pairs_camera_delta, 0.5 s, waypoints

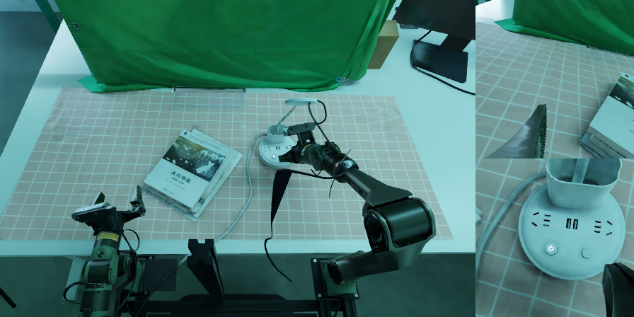R 183 -19 929, -15 -5 99, 97 -21 13, 0. L -328 98 790, -9 -73 68, 98 -19 -7, 100. Camera 889, 2 -49 -87

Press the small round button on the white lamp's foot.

R: position x=-9 y=+0 z=+14 rotation rx=-1.4 ry=+0.2 rz=-1.0
